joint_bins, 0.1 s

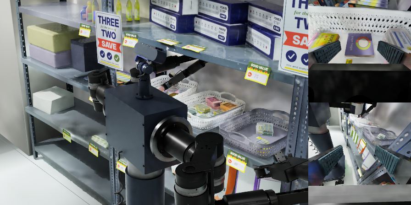R joints 5 -49 -116 155 98 -101, 301 -384 123, 26 88 -39, 96 -19 21, 73. L joints -8 74 -24 138 -122 74, 531 627 37, -35 70 -63, 89 45 0, 84. Torso joints 54. Base. Camera -707 -1291 869, 49 79 -37, 85 -53 0

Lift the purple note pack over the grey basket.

128 128 128 128 128 128 226 128 124 125 123 129 127 255 128 128 128 128
